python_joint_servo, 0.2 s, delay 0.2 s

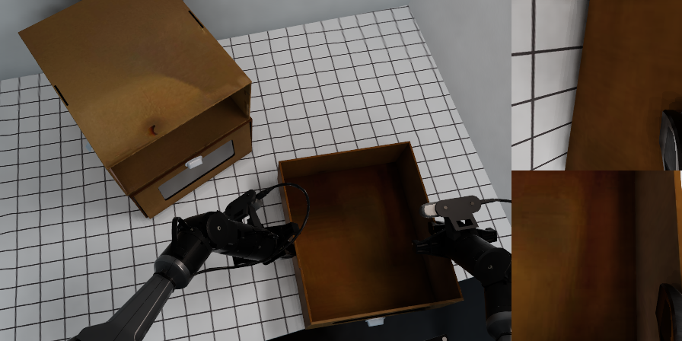R joints -31 61 -29 31 36 -49, 237 -373 120, 55 -5 -83, -6 -100 2, 4. L joints -45 112 -80 -49 49 -16, 258 -91 110, -11 -65 -75, 11 -76 64, 0. Camera 85 11 968, 37 -8 -92, -22 -98 0
right.servo_j([-0.547, 1.069, -0.502, 0.541, 0.620, -0.853])
right.gripper.move(0.004)
left.servo_j([-0.789, 1.955, -1.395, -0.863, 0.852, -0.286])
left.gripper.move(0.000)

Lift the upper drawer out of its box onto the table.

right.servo_j([-0.569, 1.103, -0.434, 0.655, 0.560, -0.965])
right.gripper.move(0.000)
left.servo_j([-0.807, 1.995, -1.404, -0.887, 0.812, -0.226])
